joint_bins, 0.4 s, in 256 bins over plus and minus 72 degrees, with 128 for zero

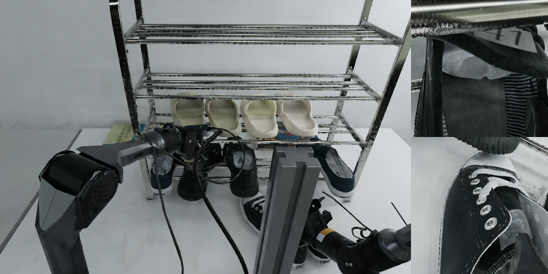R joints 47 79 -7 34 -46 -29, 260 -154 83, 85 31 -44, 45 -86 26, 25. L joints -28 98 -74 -2 34 -22, 390 69 143, 49 -29 -83, -21 -96 21, 4. Camera -242 69 678, 83 0 -56, 1 -100 0

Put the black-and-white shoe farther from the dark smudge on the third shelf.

128 128 128 127 128 128 69 128 128 128 127 128 128 0
